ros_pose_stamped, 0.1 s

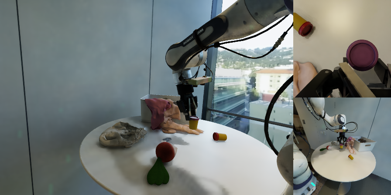R 423 -159 135, -25 -10 -96, -1 99 -10, 47. Camera 32 486 331, 73 -66 -15, -67 -74 4
pose: {position: {x: 0.4235, y: -0.1593, z: 0.1346}, orientation: {x: -0.002, y: -0.991, z: 0.050, w: 0.124}}
gripper: {position: 0.0467}

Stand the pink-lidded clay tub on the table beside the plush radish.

pose: {position: {x: 0.4033, y: -0.1271, z: 0.1277}, orientation: {x: -0.010, y: -0.992, z: 0.042, w: 0.118}}
gripper: {position: 0.0063}
